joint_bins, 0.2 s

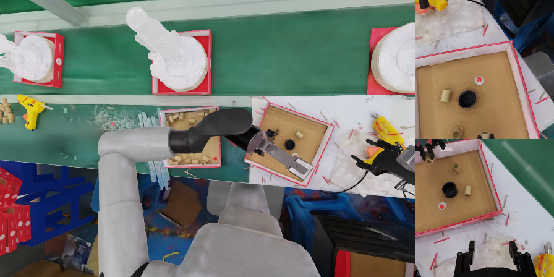R joints 20 103 -59 -116 54 1 30, 298 -296 118, 31 56 -77, 87 -49 -1, 54. L joints -57 30 82 -108 -6 47 -61, 271 -34 75, -15 -38 -91, -92 38 -1, 10. Camera 324 51 762, -9 19 -98, 14 -97 -20

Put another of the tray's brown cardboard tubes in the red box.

128 128 128 128 128 128 128 198 140 122 131 141 132 124 140 17
